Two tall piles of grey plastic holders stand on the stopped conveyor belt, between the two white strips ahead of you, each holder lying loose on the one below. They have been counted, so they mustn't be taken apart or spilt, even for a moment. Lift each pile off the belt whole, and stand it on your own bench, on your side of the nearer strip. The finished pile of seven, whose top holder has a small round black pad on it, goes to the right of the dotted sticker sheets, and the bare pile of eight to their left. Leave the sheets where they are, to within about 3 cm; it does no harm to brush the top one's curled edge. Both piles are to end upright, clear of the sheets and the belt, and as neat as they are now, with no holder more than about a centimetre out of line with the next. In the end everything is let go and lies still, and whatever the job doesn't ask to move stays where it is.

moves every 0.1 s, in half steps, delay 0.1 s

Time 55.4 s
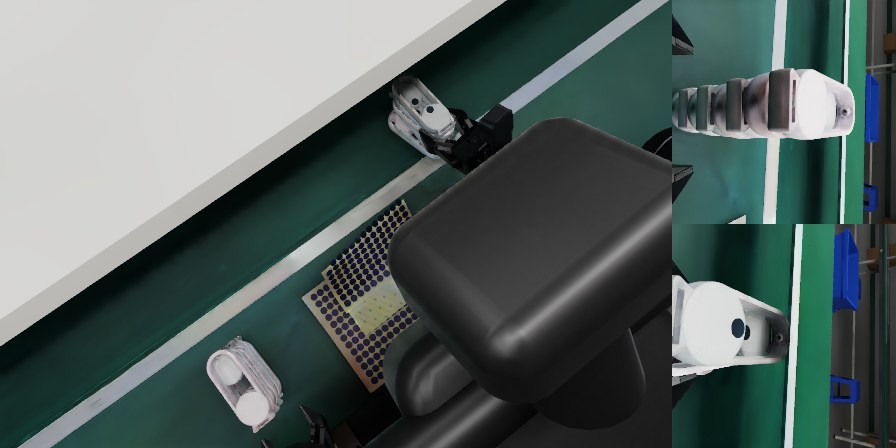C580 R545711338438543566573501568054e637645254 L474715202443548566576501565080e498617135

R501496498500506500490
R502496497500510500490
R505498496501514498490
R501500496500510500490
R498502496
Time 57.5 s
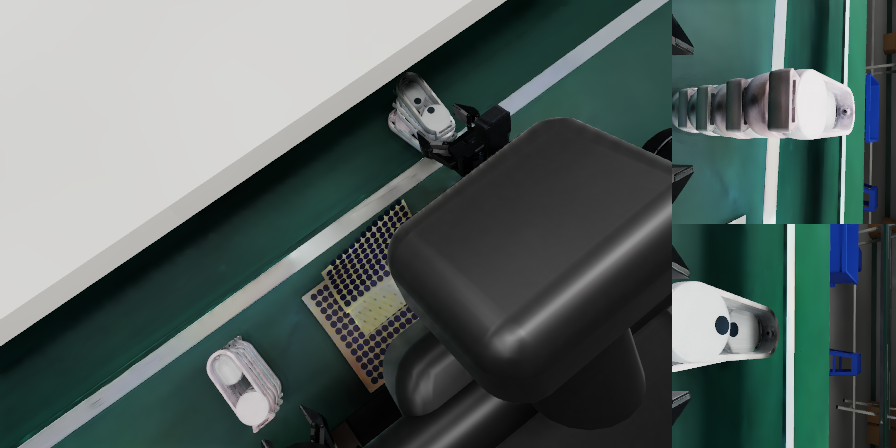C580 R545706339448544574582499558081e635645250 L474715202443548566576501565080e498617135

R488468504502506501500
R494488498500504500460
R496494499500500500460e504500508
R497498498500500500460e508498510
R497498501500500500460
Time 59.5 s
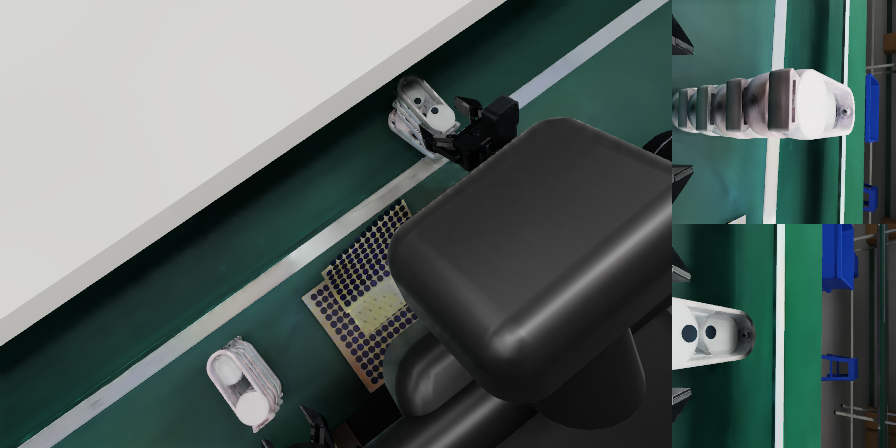C580 R545700338445543571579500561078e639642252 L474715202443548566576501565080e498617135

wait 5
R501506498
R501512498
R505536496
R505550493
R505542493
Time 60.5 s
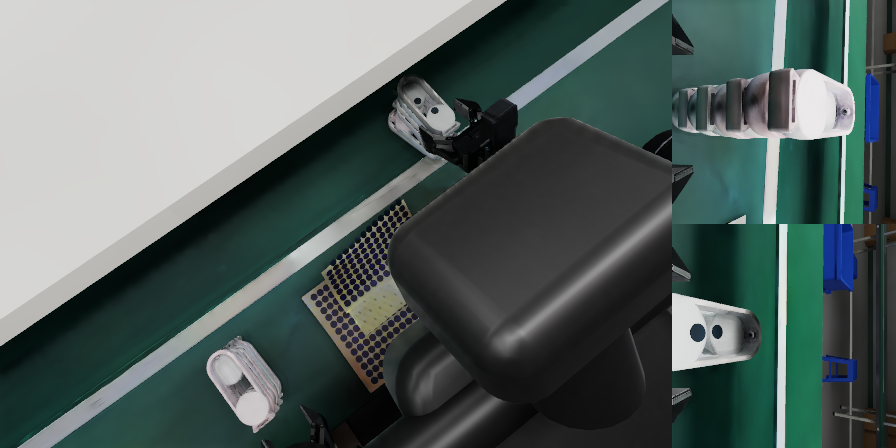C580 R546704338445543571579500561078e638643252 L474715202443548566576501565080e498617135

R502534497
R502532497
R502532494
R501524496500498500500
R501520496
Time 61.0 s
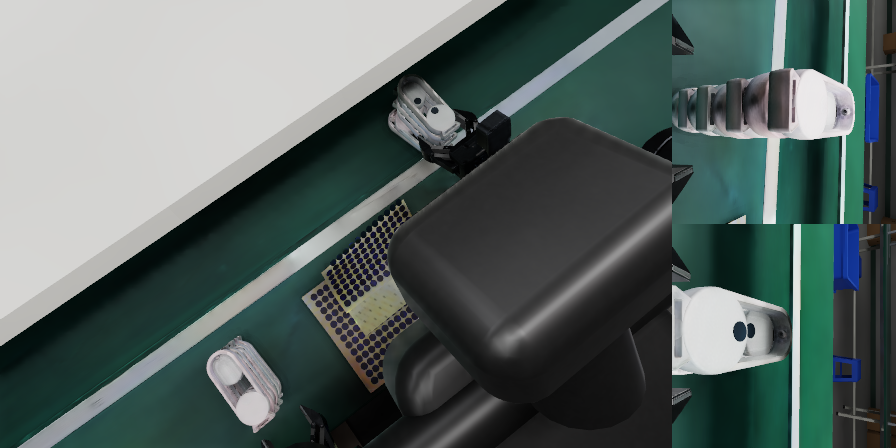C580 R546712337444543571579500561078e635645252 L474715202443548566576501565080e498617135

R501514498
R501512498
R501512498
R499512497
R499506497500500500460
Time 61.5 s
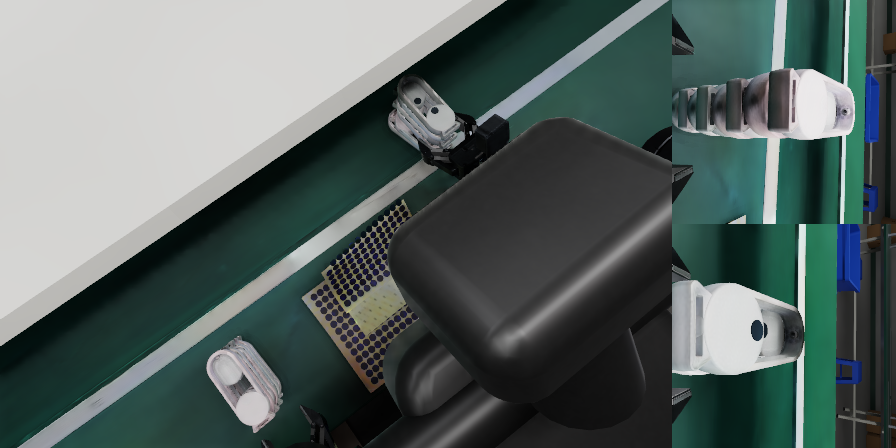C580 R547715337444543571579500562078e635646252 L474715202443548566576501565080e498617135

R499502497500500500460
R499502497500500500460
R501502498500500500460
R501502498500500500460
R501502498500500500460
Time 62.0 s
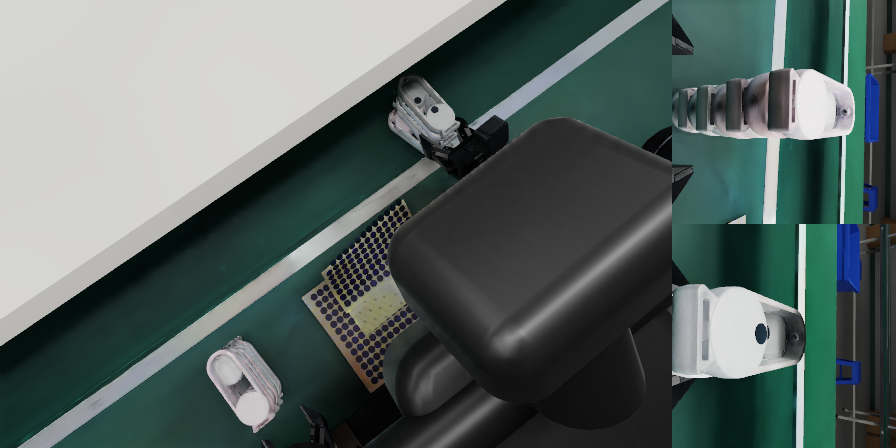C580 R547716337444543571578500562053e634647252 L474715202443548566576501565080e498617135

R501500498500506500490
R503498499499510497490
R503498499499516497490
R504498501501522498490
R501502498500514500490
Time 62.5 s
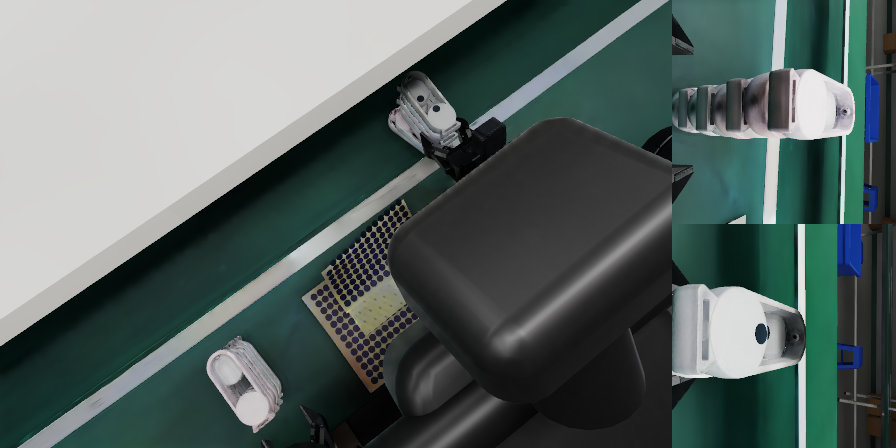C580 R548715337451543576584499554054e632647250 L474715202443548566576501565080e498617135

R498504499e504502515
R501502503500502500525e511500520
R499502502500500500525
R500502500500500500522
R500500500500500500507
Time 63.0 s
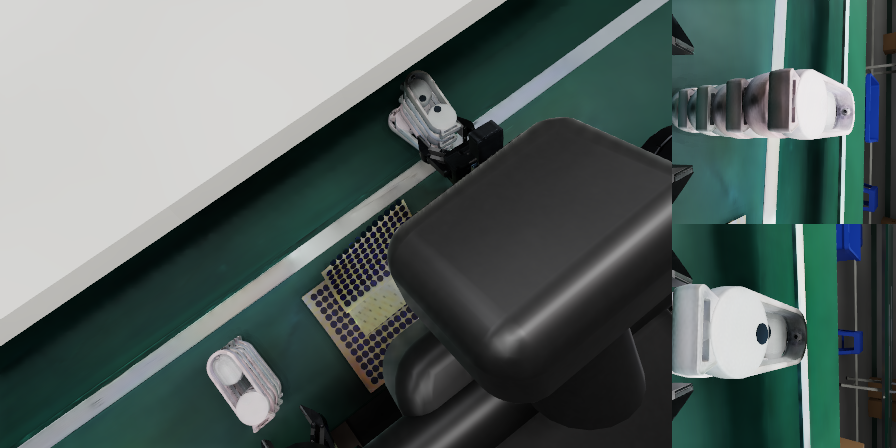C580 R548716337455543578586499550074e632648250 L474715202443548566576501565080e498617135

hold
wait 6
R499504502
R499508502
R500516500
R500522500
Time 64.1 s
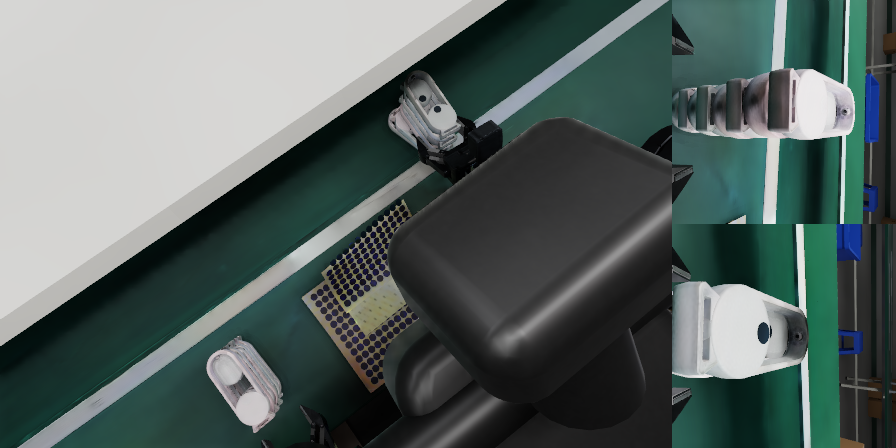C580 R548717337455543578586499550077e631648251 L474715202443548566576501565080e498617135

R500520500e500506517
R499514502e504504519
R497512501
R500512500
R500508500500498500460
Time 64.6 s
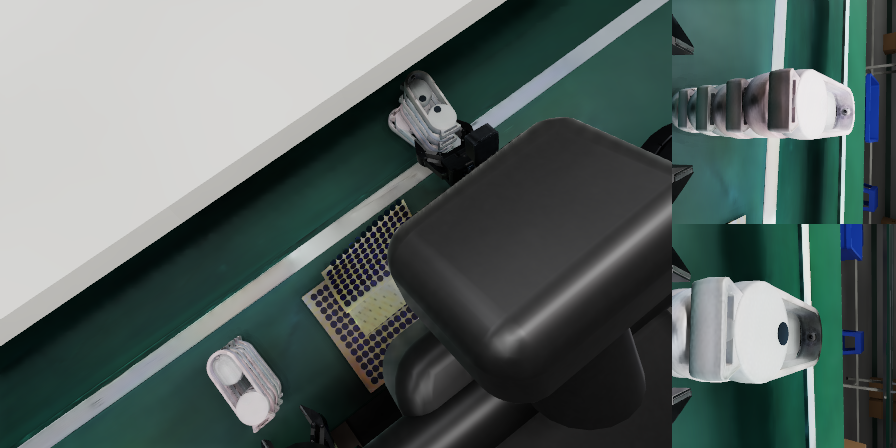C580 R547720338455543578586499550077e631650253 L474715202443548566576501565080e498617135

R500504500500498500460
R500502500500500500460
R501502498500500500460
R501502498500500500460
R500502500500500500460
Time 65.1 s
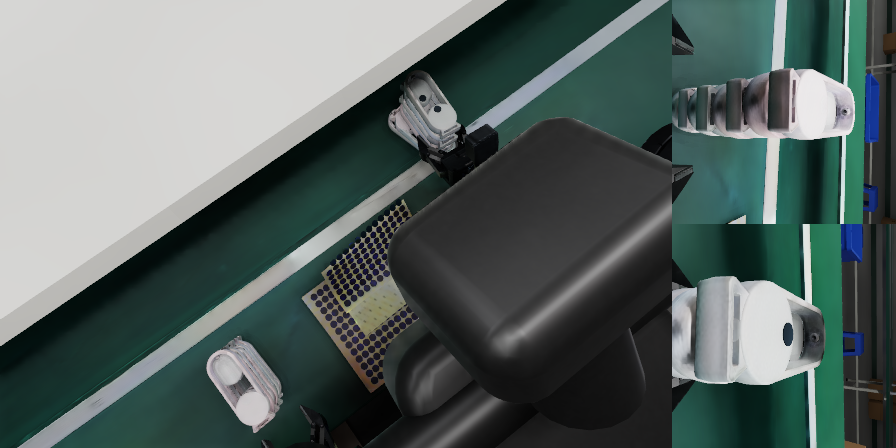C580 R547721338454543578586499551056e631650253 L474715202443548566576501565080e498617135

R500500500500498500490
R501498498500496500490
R501498498500486500490
R501498498499480502490
R504498498499474502490
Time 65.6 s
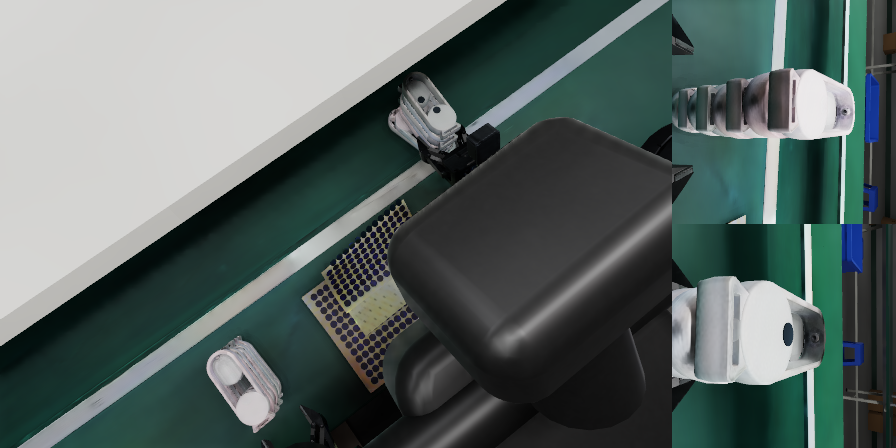C580 R547721337449543574582500557056e633649255 L474715202443548566576501565080e498617135

R502498497499472502490
R503498499500478500490
R503498499500484500490
R503500499500492500490
R503502502
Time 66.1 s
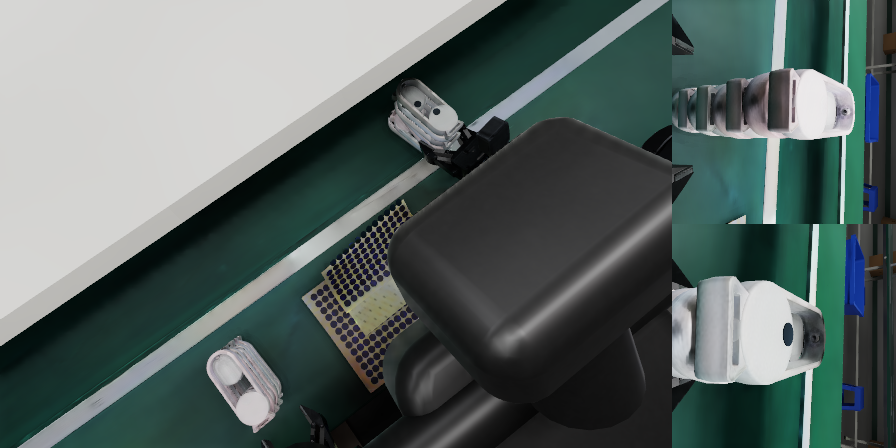C580 R547721336436543563570502571056e638646262 L474715202443548566576501565080e498617135

R502502501500498500523
R502502501500498500523
R502500501500500500520
R499498502502500501506
hold
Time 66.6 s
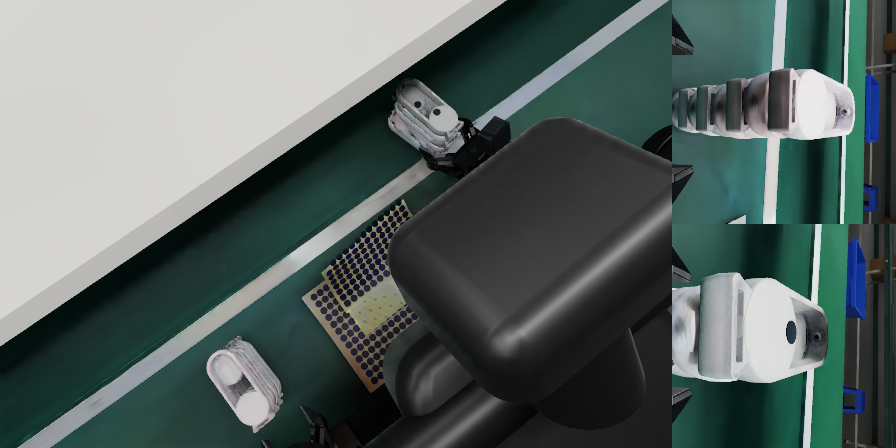C580 R547721336435543562570501572077e638646262 L474715202443548566576501565080e498617135

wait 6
R500496500
R500492500501502503500
R500476500507502507500
R503464499514504512500
R506462499514504512500
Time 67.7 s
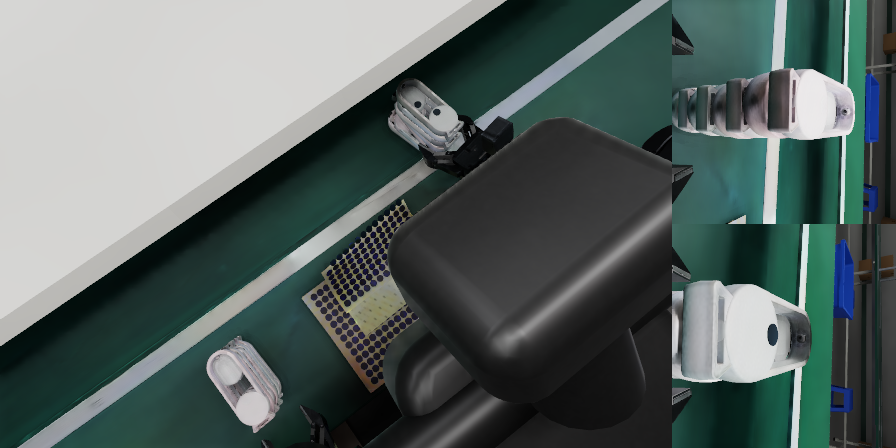C580 R547717337433537565570501571078e638646261 L474715202443548566576501565080e498617135

R505464496511504512500
R506476499509504508500
R506490499
R503498499502502501460
R502498501502500501460
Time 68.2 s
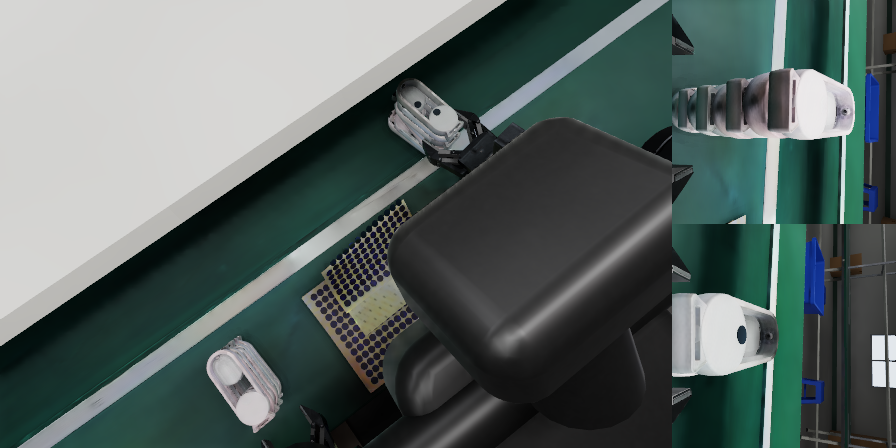C580 R547710336433527569572501570073e638645258 L474715202443548566576501565080e498617135

R503502499500500500460
R502500501500500500460
R502500501500500500460
R500500500498500499460
R500498500498504499490
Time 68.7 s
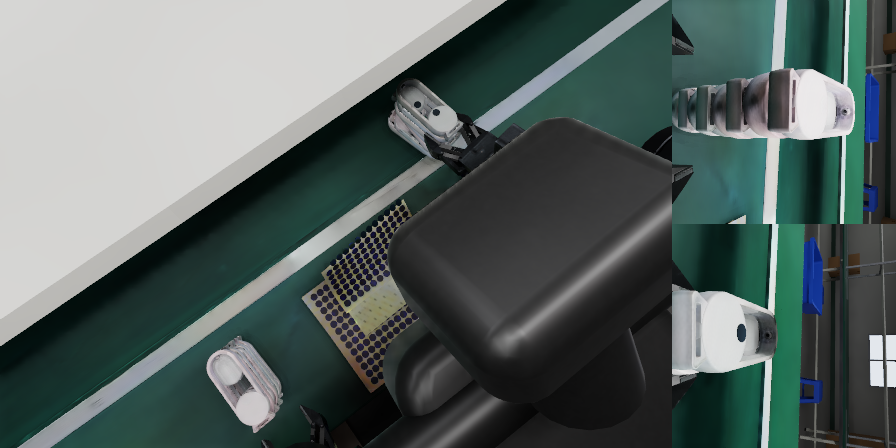C580 R547710336433526569572501570054e637645257 L474715202443548566576501565080e498617135

R502496501500508500490
R501496498500512500490
R501496498501516498490
R499500497500510500490
R498502499
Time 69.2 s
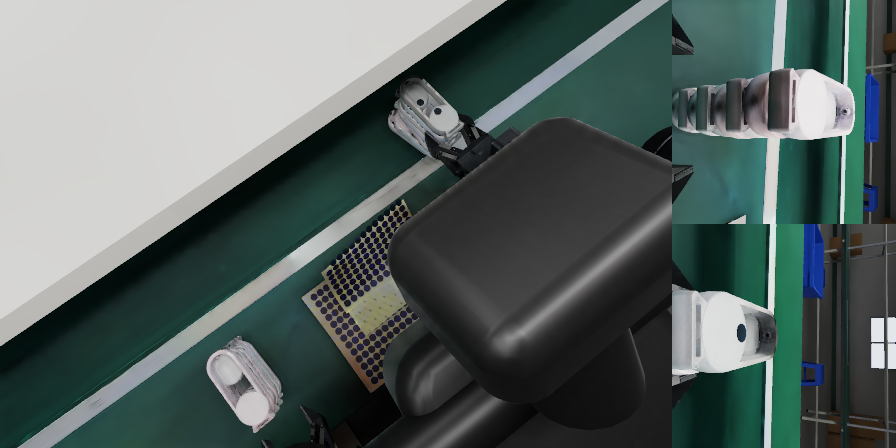C580 R548710336439527575577500563054e636646255 L474715202443548566576501565080e498617135

R500502500500502500525
R499500502500502500525
R499500502500502500522
R500500500500500500507
hold
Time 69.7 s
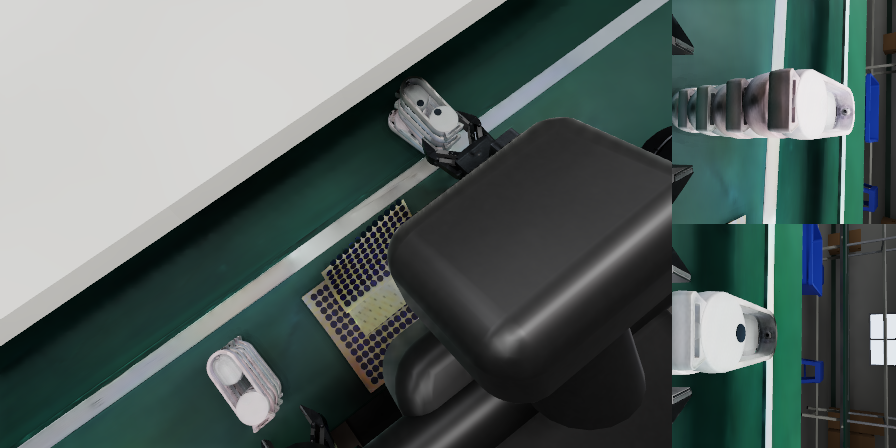C580 R548710336440527575578500562077e635646254 L474715202443548566576501565080e498617135

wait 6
R500504500
R501508498
R501516498
R501518498500498500500
R501518498
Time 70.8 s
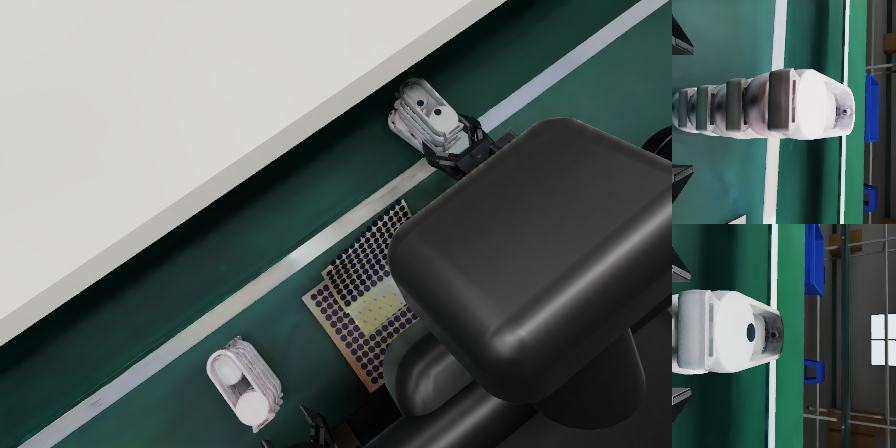C580 R548713336439527575578500563078e635647254 L474715202443548566576501565080e498617135

R500510500500498500500
R498508499
R500508500
R500506500502498501460
R498502499502498501460
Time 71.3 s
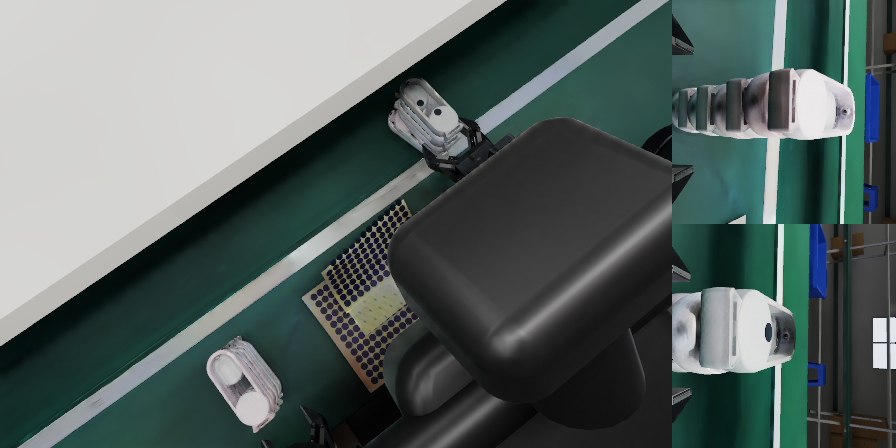C580 R549715335438527574577500564073e634648255 L474715202443548566576501565080e498617135

R499500502500500500460
R499500502500500500460
R499500502500500500460
R500500500500500500460
R499498502500504500490
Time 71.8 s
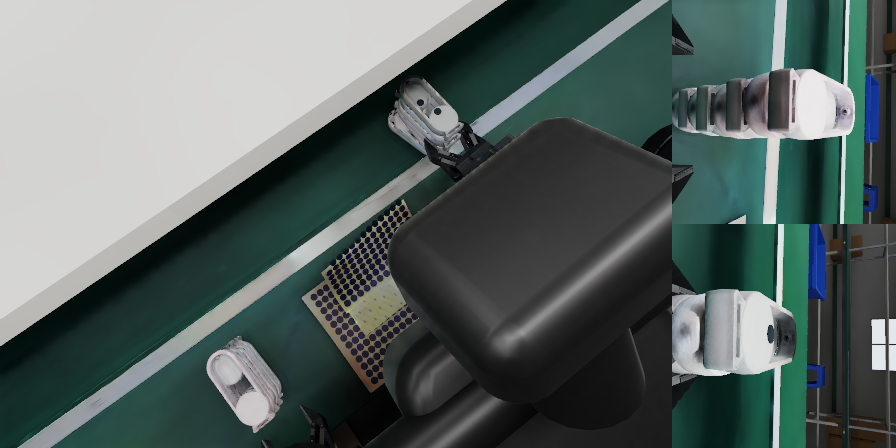C580 R549716335438527574577500564053e634648255 L474715202443548566576501565080e498617135

R498496503500508500490
R497496505500514500490
R494498505501520498490
R493500503502514501490
R494500501
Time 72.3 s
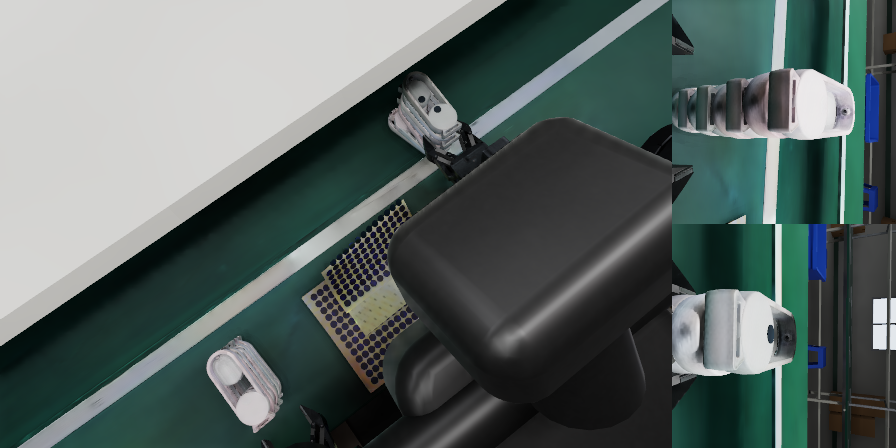C580 R548716336446527580583499556053e631649252 L474715202443548566576501565080e498617135

R499500502500502500526e503500509
R499500502500500500526e505500511
R499500502500500500522
R502500501500500500507
hold
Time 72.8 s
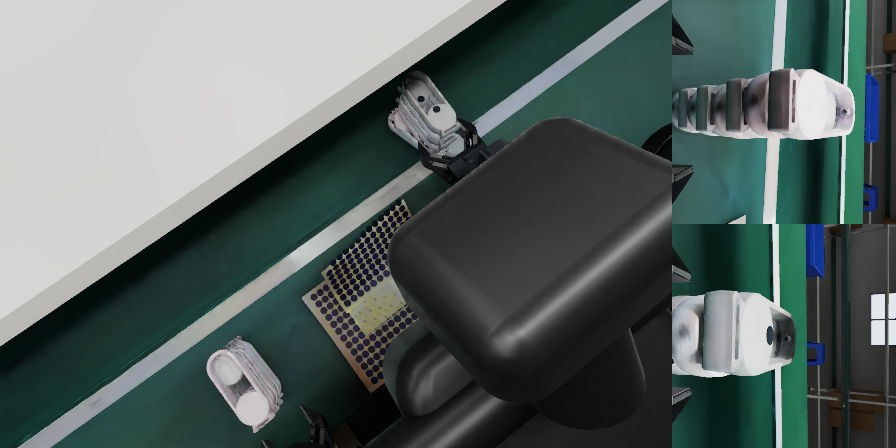C580 R548716336447527580583500555077e630650252 L474715202443548566576501565080e498617135

hold
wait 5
R498504499
R498508499502502501500
R499516502503502502500
R497518501505502503500
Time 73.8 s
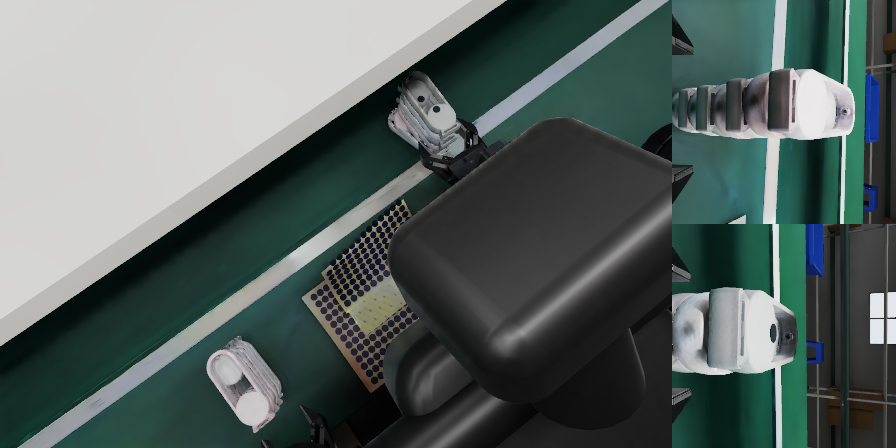C580 R548717337447526581584500555078e630651253 L474715202443548566576501565080e498617135

R497518501
R497516501502500501500e494510520
R497512501504500501500e497508522
R496510502
R497506501502500501460
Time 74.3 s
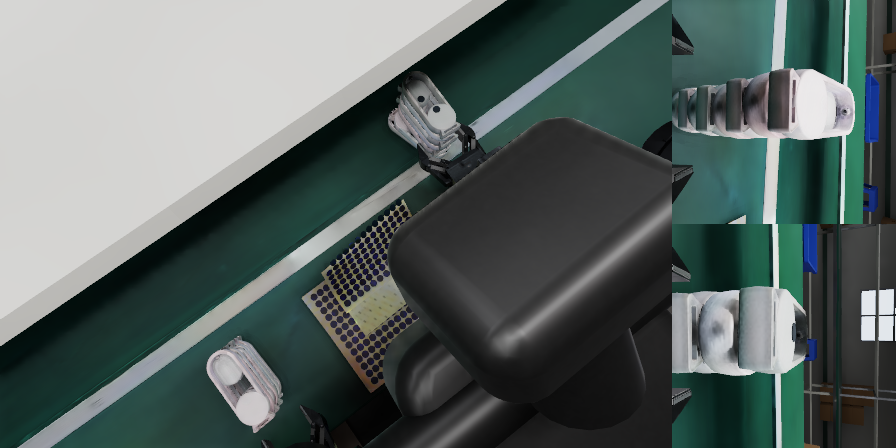C580 R548720337448522582584499554078e627653255 L474715202443548566576501565080e498617135

R497502501502500501460
R497502501500500500460
R499502502498500499460
R500502500498500499460
R500502500500500500460
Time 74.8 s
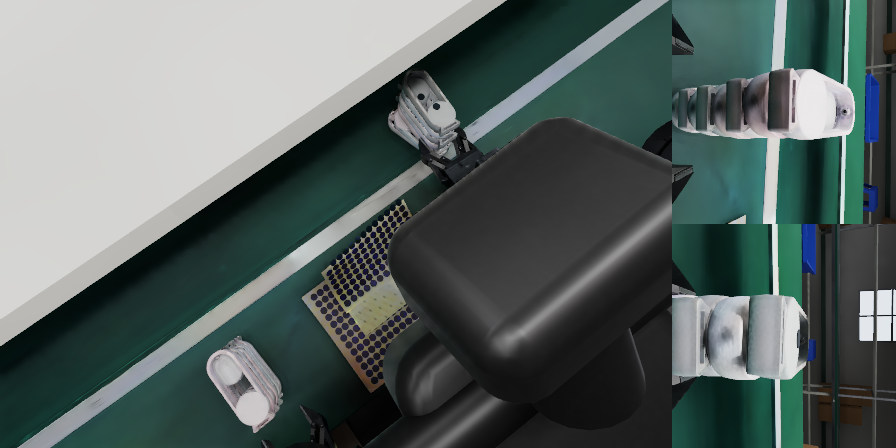C580 R547721337448521583584499554053e626654256 L474715202443548566576501565080e498617135

R500500500500496500490
R500498500500492500490
R501498498499480502490
R499498497498470503490
R501498498499472502490
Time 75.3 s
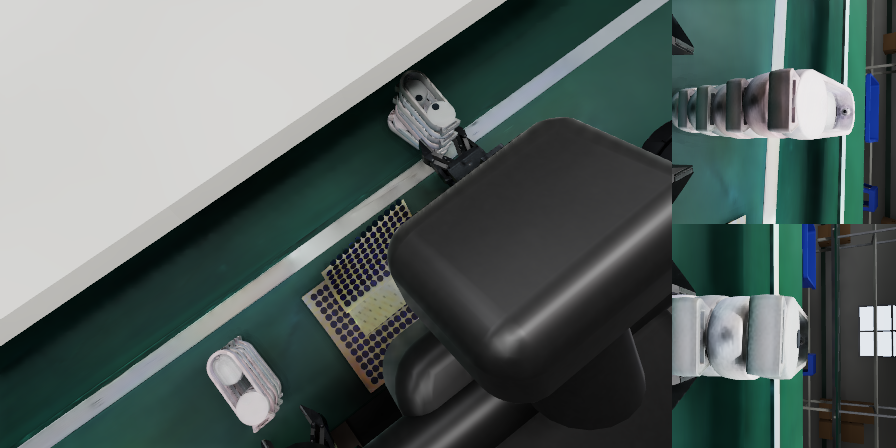C580 R547721336439522577579501562053e629653258 L474715202443548566576501565080e498617135

R501498498500476500490
R500500500500486500490
R500502500
R498502499500498500526
R498502499500498500526
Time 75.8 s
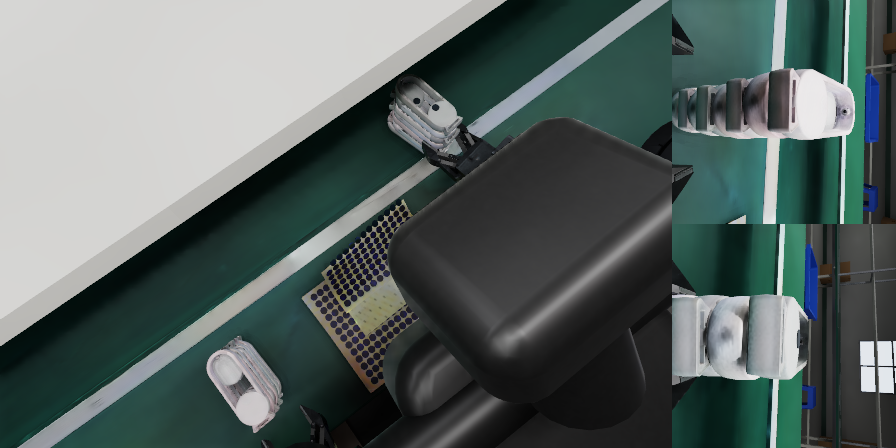C580 R548721336430522568570501572054e632651264 L474715202443548566576501565080e498617135

R498500499500498500522
R497498501502500501507
hold
hold
hold
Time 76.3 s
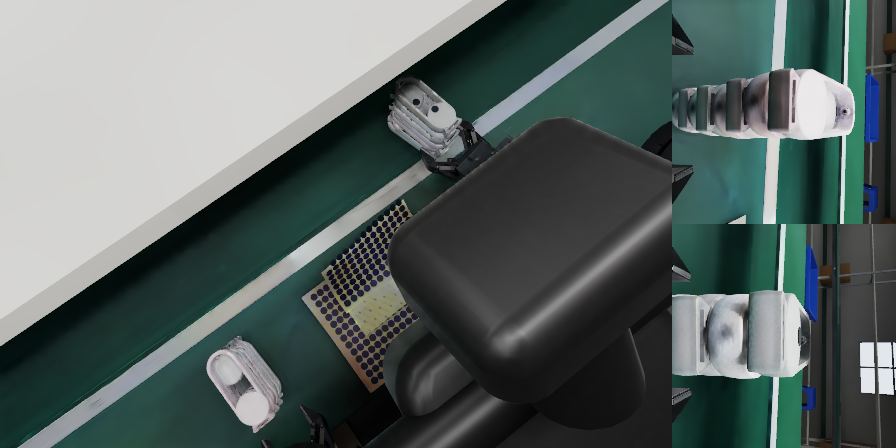C580 R547721336429521568569501572078e632651264 L474715202443548566576501565080e498617135

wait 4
R501504498498500499500
R501508498
R503518499495500497500
R503524499493500495500
R503518499
R502514501498502496500
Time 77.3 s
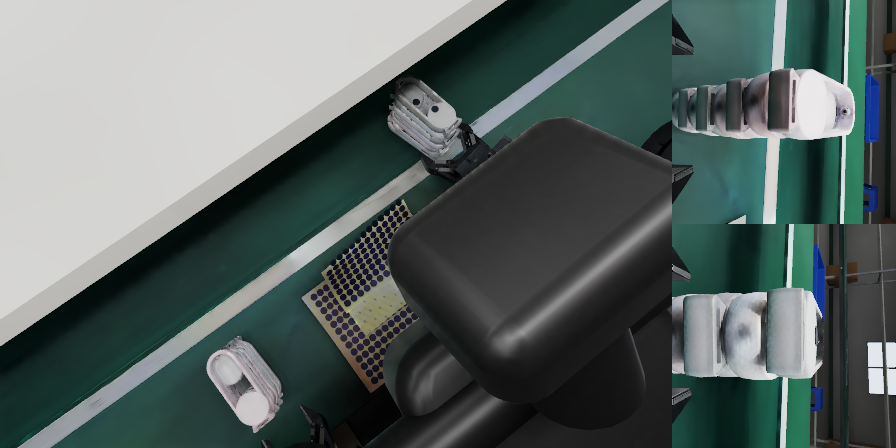C580 R548724336430525567569502572078e632652264 L474715202443548566576501565080e498617135

R502512501
R498504499498500499460
R500502500500500500460
R500498500500500500460
R500500500500500500460
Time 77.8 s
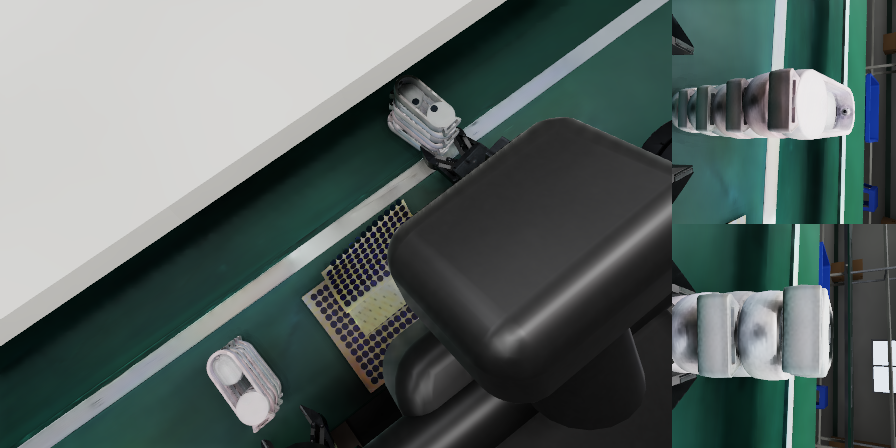C580 R548726336431527567570501571054e631652264 L474715202443548566576501565080e498617135

R500500500500500500460
R500500500500500500460
R499498502500498500490
R498496506500494500490
R496498509500492500490
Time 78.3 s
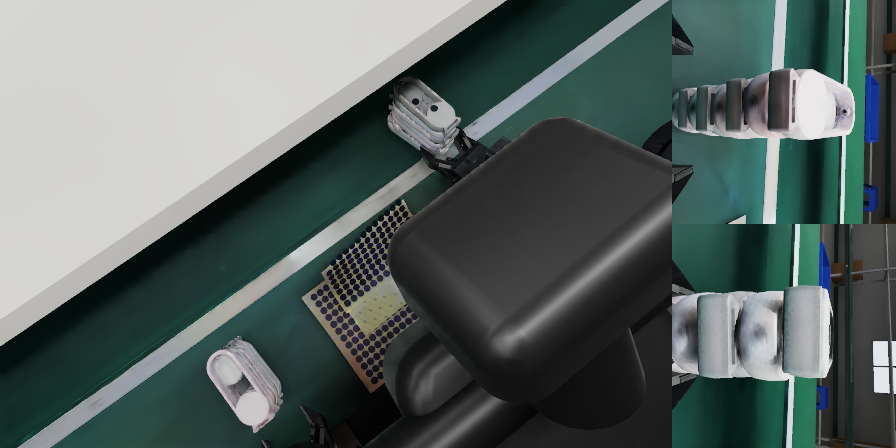C580 R548726336430527566569501572054e631652265 L474715202443548566576501565080e498617135

R495498514500494500490
R496498517499494502490
R497500512
R500502507
R501502503502500501525
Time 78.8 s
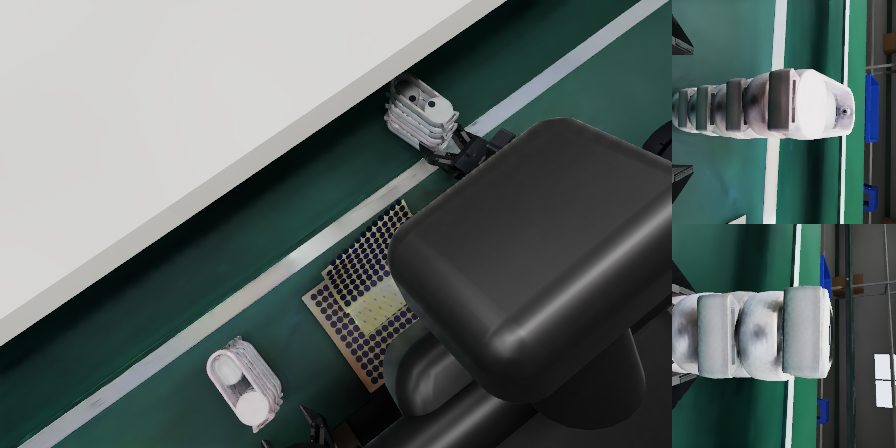C580 R547726338427527562565502576054e632652268 L474715202443548566576501565080e498617135

R501500503502500501525
R499500502500500500522
R499500502500500500507
hold
hold
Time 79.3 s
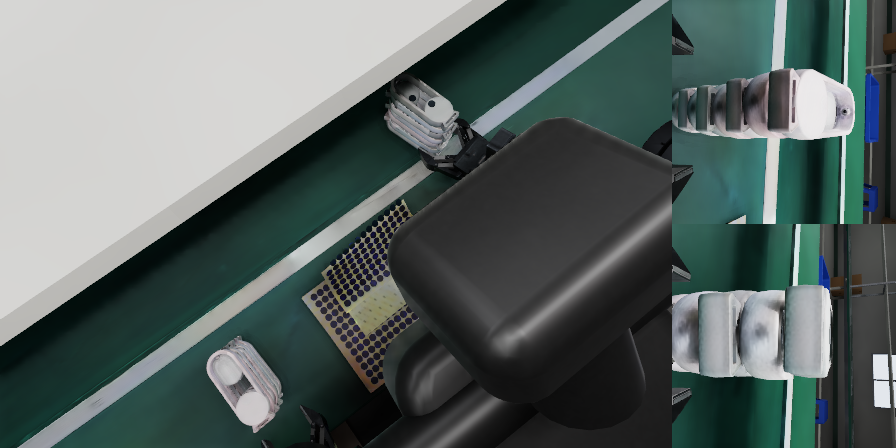C580 R547726339427526563565502576078e631653268 L474715202443548566576501565080e498617135

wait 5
R500502500499500497500
R501504498
R501512498493498493500
R502522497489498488500
R502520497489498488500
R501520496487498487500
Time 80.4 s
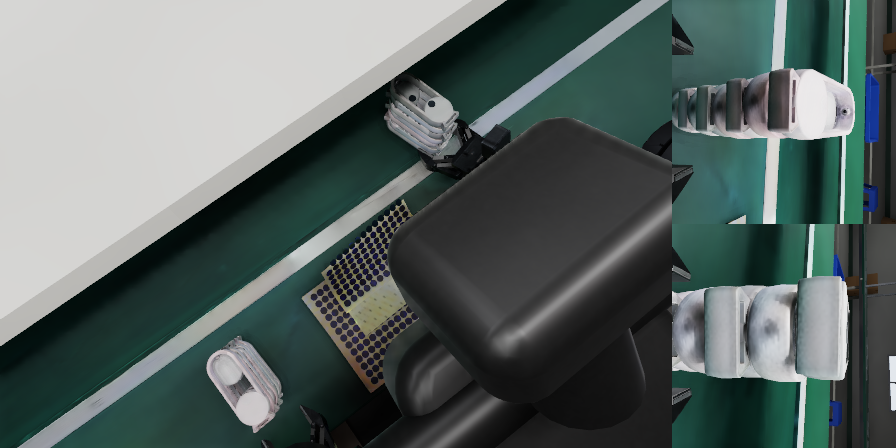C580 R547730339428534560565502576078e633652269 L474715202443548566576501565080e498617135

R499512497492498490500
R499504497
R502504497498500499460
R501504498498500499460
R501502498498500499460
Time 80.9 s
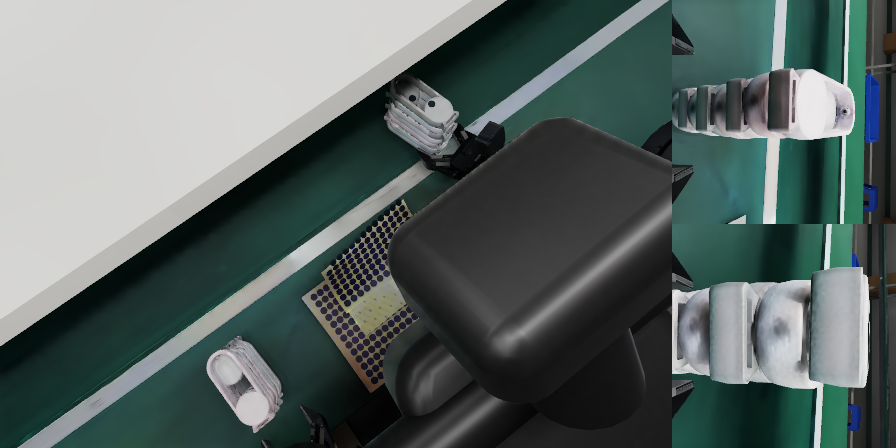C580 R547732338429540558564502576061e634650270 L474715202443548566576501565080e498617135

R501502498499500497460
R501502498499500497460
R501502498500500500460
R501500498
R500498500
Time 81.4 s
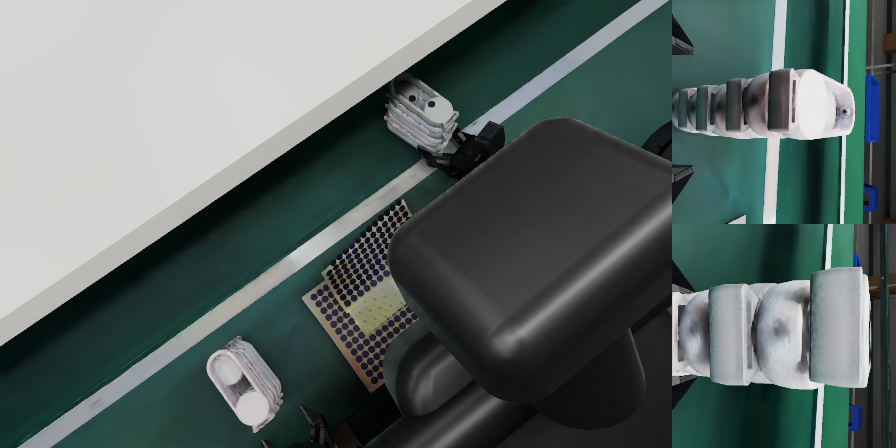C580 R547732338429541558564502577054e634650270 L474715202443548566576501565080e498617135

R500488500505500503490
R500480500508500506490
R499478502510500507490
R499476504510500507490
R499482504507500505490
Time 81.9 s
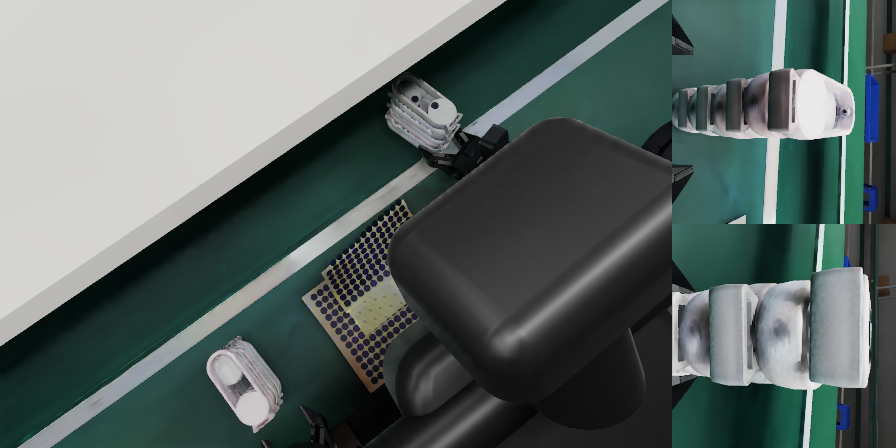C580 R547729338428536560564500577054e635650270 L474715202443548566576501565080e498617135

R499488502
R499492502
R498492503
R497492505
R497492505
R497492505
R498492503
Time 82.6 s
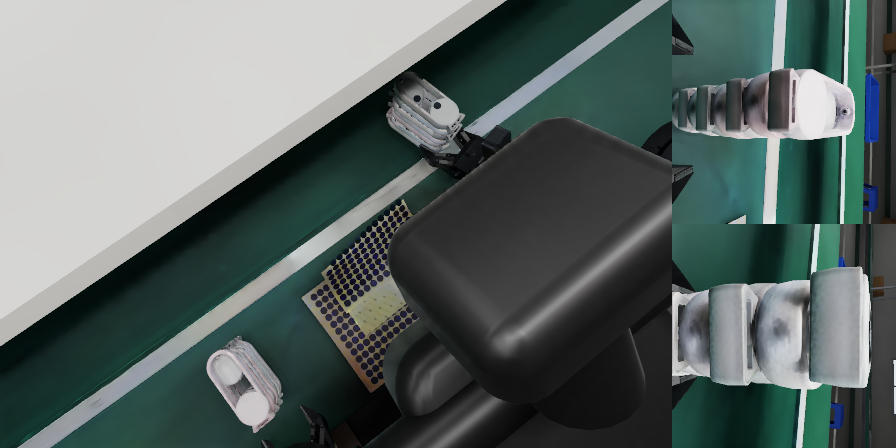C580 R548728338428534560564500577054e635650269 L474715202443548566576501565080e498617135

R499494502
hold
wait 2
R502500497
R503500495
R515500481
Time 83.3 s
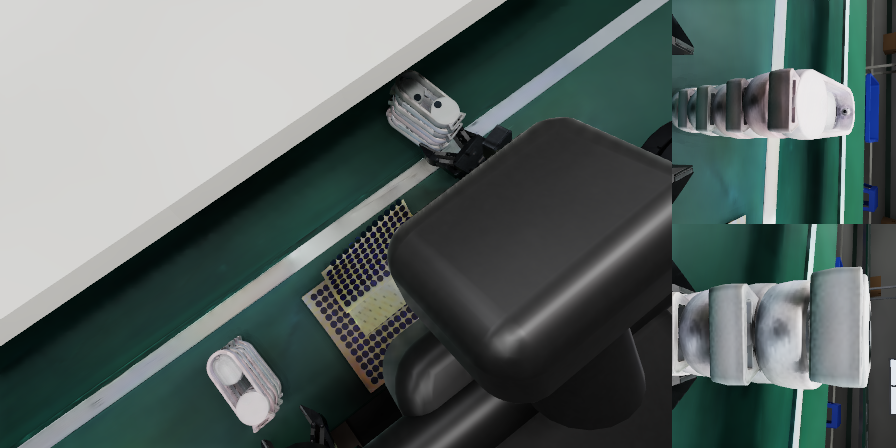C580 R548727338428533560564500577054e635649269 L474715202443548566576501565080e498617135

R525500466
R543504445500500500490
R552504431
R562510421
R564510418
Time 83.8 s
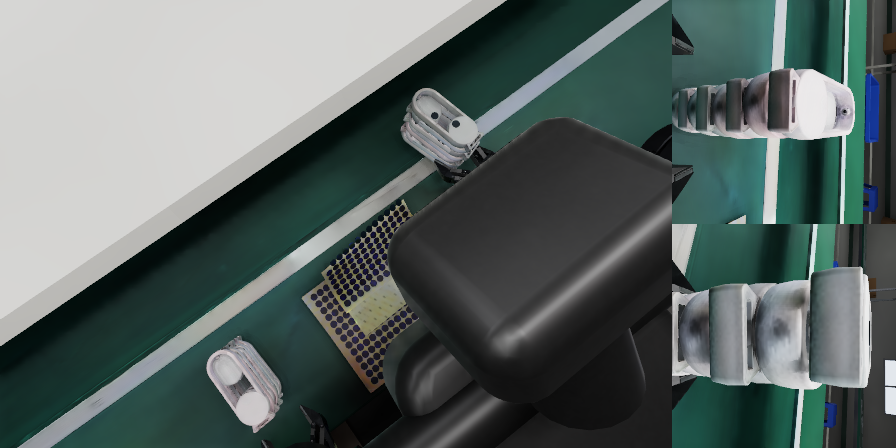C580 R556726327427532561564499577054e639646263 L474715202443548566576501565080e498617135

R567510417
R565508416
R563508419e503480453
R560508423e497484454
R550508437
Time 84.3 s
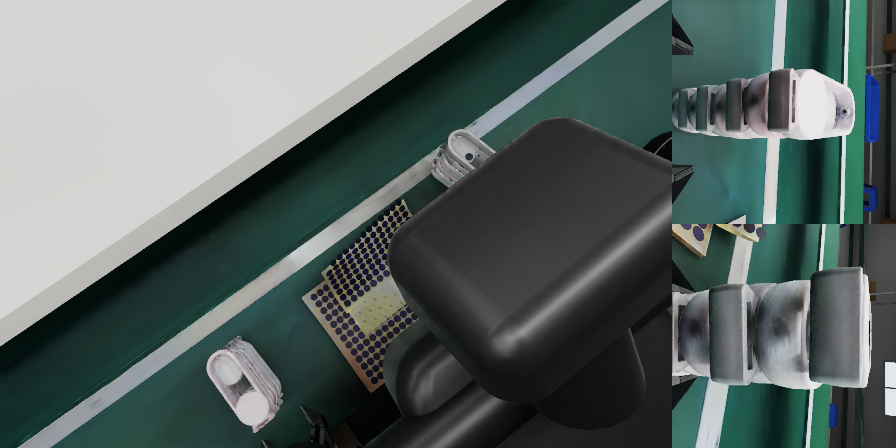C580 R571726307427532560563499577054e641640254 L474715202443548566576501565080e498617135

R539510449
R524514473
R513520485
R502520494
R499522497
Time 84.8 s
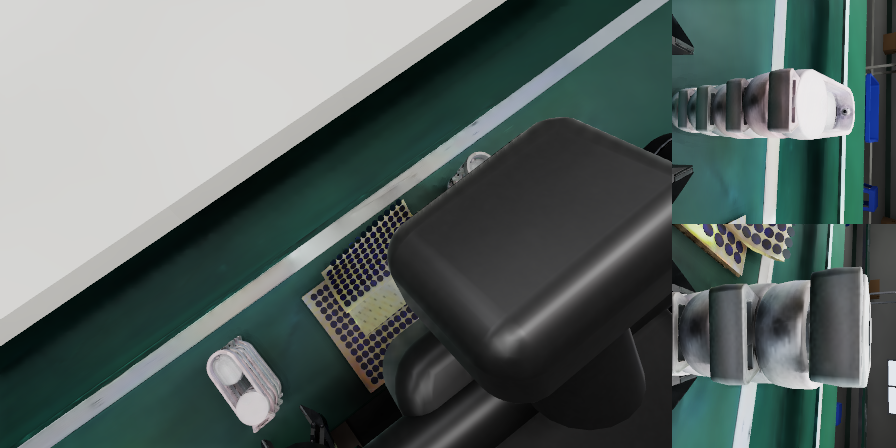C580 R578729299427533561564499577054e640639250 L474715202443548566576501565080e498617135

R498518499
R497514501
R498508499
R498506499
R499504497499500502526
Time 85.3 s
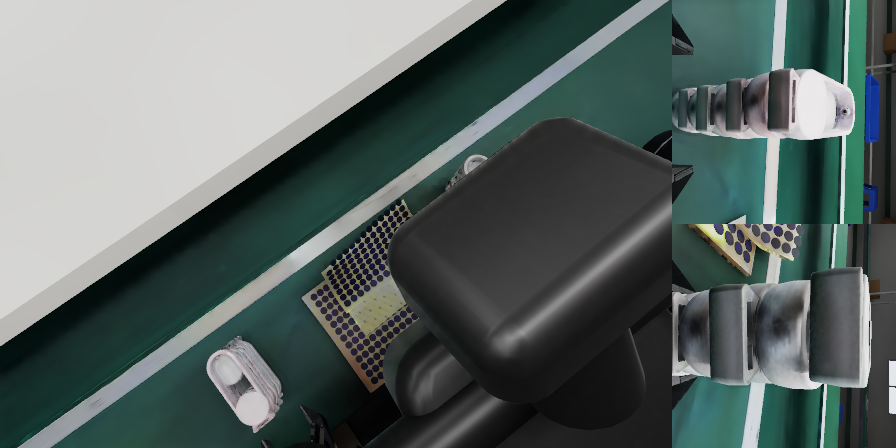C580 R578732299427533561564499577054e638642250 L474715202443548566576501565080e498617135

R499504497499500502526
R501504498500502500523
R501506498498502499507
R501504498
hold
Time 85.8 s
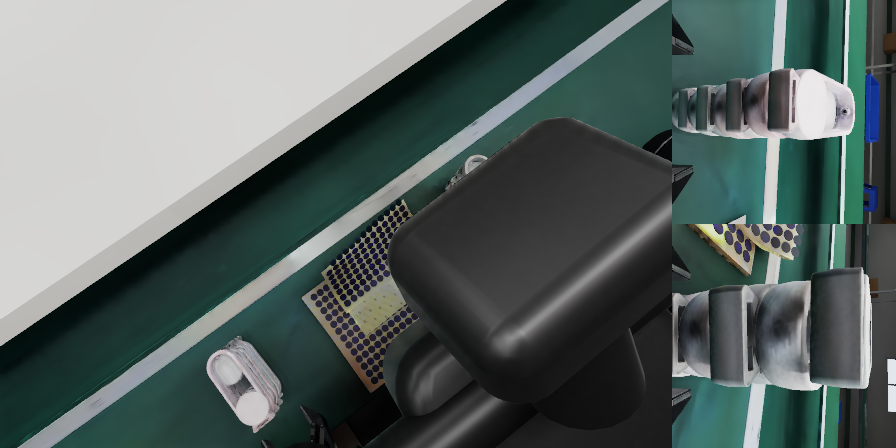C580 R577732299428532561564500577078e637643250 L474715202443548566576501565080e498617135

hold
R507498493
R515494489
R540470467
R561446450
R563432446
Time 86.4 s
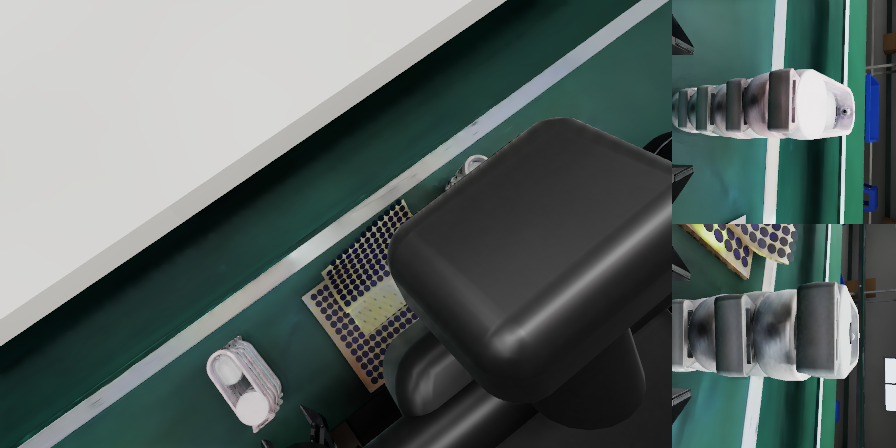C580 R582728295427531561565500576078e639639249 L474715202443548566576501565080e498617135

R554426452
R532444471
R515470486
R504488498
R503496499
